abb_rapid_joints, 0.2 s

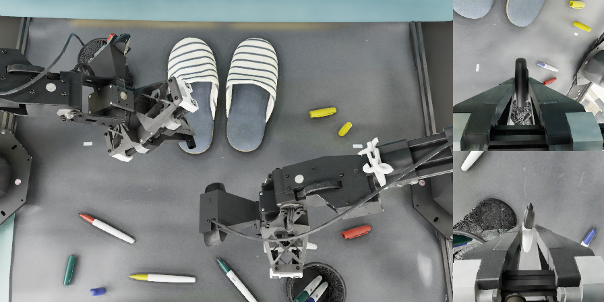R joints 10 9 16 14 66 3, -109 -106 103, -21 -6 -98, 98 2 -21, 10. L joints 6 -8 29 0 34 -106, 47 51 180, 7 -57 -82, 36 -75 55, 11. Camera -159 -21 784, 28 1 -96, 2 -100 -1
T_ROB_R: MoveAbsJ [10.4,8.9,16.2,13.8,66.5,2.6], vmax, fine, tool0;
T_ROB_R: g_MoveTo 10.5;
T_ROB_L: MoveAbsJ [6.5,-8.1,29.1,0.5,33.8,-106.5], vmax, fine, tool0;
T_ROB_L: g_MoveTo 10.6;

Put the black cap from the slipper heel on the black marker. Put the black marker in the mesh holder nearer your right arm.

T_ROB_R: MoveAbsJ [11.2,5.6,16.8,13.0,63.3,1.6], vmax, fine, tool0;
T_ROB_R: g_MoveTo 0.0;
T_ROB_L: MoveAbsJ [4.1,-11.9,32.0,0.5,29.2,-97.5], vmax, fine, tool0;
T_ROB_L: g_MoveTo 0.0;
